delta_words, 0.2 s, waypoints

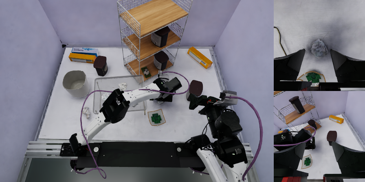R 283 653 337, -1 9 100, 96 27 -1, 91. L 129 913 464, 4 87 50, 100 0 -9, 79. Camera 940, -1 87 49, 100 2 0

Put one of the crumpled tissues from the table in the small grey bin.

R right 0 L right 1 down 16 away 1 cw 1 open 1
